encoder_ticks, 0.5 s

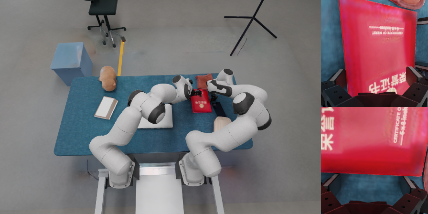R joints -67 48 44 -111 -39 138 -138, 550 -468 9, -1 13 -99, 100 4 0, 85. L joints -41 51 -6 -87 -51 155 -46, 522 -333 34, 1 -57 -82, 1 -82 57, 85. Camera -189 -10 1253, 46 -2 -89, -3 -100 1
1291,2591,2551,780,1604,3614,480,85,1585,2634,1980,1062,1470,3809,1524,85

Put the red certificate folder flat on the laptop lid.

1275,2552,2581,756,1625,3600,487,85,1566,2609,1998,1072,1495,3783,1478,85
